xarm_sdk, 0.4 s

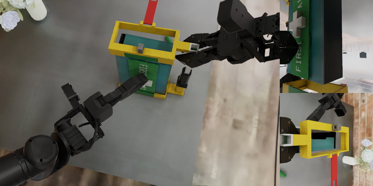R 495 -64 271, 25 64 -72, 94 -34 2, 21. L 473 42 180, 51 -86 -9, 4 -8 100, 0. Camera 197 81 901, 31 -4 -95, -12 -99 0
right.set_servo_cartesian([495.4, -63.7, 271.3, 178.7, -43.6, 70.9])
right.set_gripper_position(163)
left.set_servo_cartesian([473.4, 41.7, 180.3, 95.0, -0.2, 30.6])
left.set_gripper_position(0)

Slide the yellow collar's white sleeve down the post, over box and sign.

right.set_servo_cartesian([495.8, -64.0, 269.7, 178.8, -43.5, 70.8])
right.set_gripper_position(57)
left.set_servo_cartesian([473.4, 41.7, 180.3, 95.1, -0.2, 30.7])
